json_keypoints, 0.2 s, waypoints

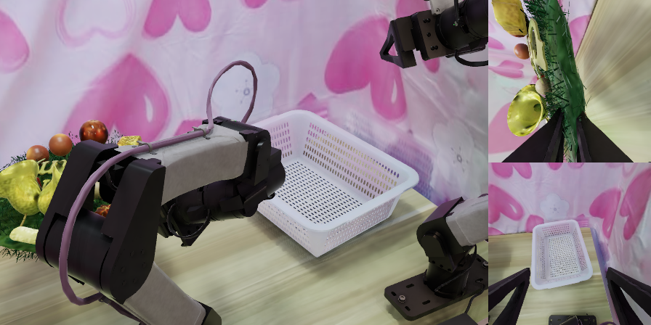R 154 -219 390, 80 0 -60, 0 -100 0, 90. L 190 213 204, 70 56 -44, -34 -28 -90, 10. Camera -502 380 752, 75 -36 -56, -44 -90 0
{"right": {"points": [58.3, -219.8, 462.2, 154.0, -164.6, 390.1, 154.1, -274.2, 389.7]}, "left": {"points": [105.8, 145.9, 256.4, 185.2, 208.5, 190.1, 195.4, 216.8, 217.0]}}

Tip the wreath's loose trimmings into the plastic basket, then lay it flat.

{"right": {"points": [58.3, -219.1, 462.2, 154.1, -164.4, 389.8, 153.9, -274.0, 389.8]}, "left": {"points": [83.4, 136.0, 275.7, 183.0, 179.9, 224.2, 189.4, 182.7, 242.9]}}
